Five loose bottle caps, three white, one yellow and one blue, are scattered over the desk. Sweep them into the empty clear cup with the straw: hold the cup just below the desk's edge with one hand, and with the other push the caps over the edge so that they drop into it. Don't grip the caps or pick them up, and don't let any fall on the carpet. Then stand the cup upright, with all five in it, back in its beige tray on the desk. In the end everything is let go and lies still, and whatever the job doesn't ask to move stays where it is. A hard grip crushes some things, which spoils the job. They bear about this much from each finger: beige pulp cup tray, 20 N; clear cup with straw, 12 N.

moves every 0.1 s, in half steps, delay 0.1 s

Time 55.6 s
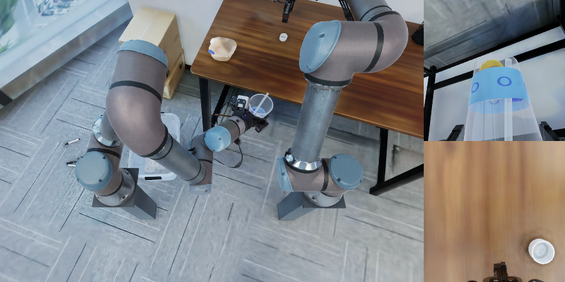C564 R573697494500600500467500406000 L542722398557547567428490568082

R513552469
R502540456
R488524441
R479512426
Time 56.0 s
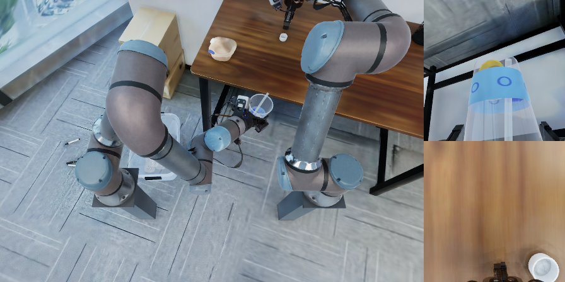C564 R574704490500600500467500406000 L542722398557547567428490568082

R472506414
R467502407
R465500403
R465498401
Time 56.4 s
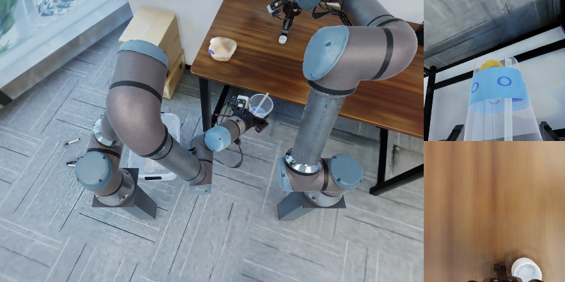C564 R571704480500600500467500406000 L542722398557547567428490568082

R464498399
R464498399
R462498399
R462500399
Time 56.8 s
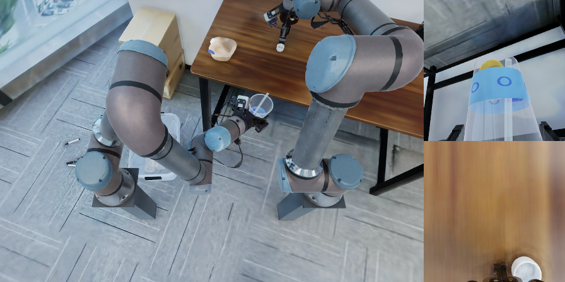C564 R567704468500600500467500406000 L542722398557547567428490568082

R462500399
R462500399
R464498399
R464498399
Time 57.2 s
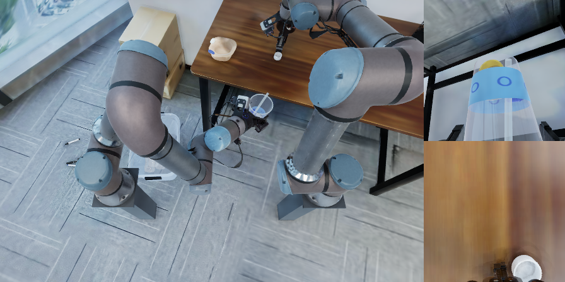C564 R563704458500600500467500406000 L542722398557547567428490568082

R464498399
R464500399
R462500399
R462500397
